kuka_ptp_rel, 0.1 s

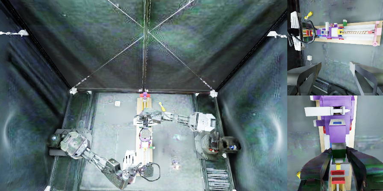R joints -15 22 -14 8 81 -107, 91 -10 150, -14 -1 -99, -3 100 -1, 22. L joints -31 22 -39 32 111 -20, -120 58 299, 50 -14 -86, -87 -2 -50, 56. Camera -208 17 1216, 45 -1 -89, 2 -100 2

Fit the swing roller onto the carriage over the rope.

R: PTP_REL {A1 -1.52, A2 1.03, A3 -0.81, A4 3.09, A5 1.40, A6 -1.67}
R: GRIP(0.0)
L: GRIP(57.0)
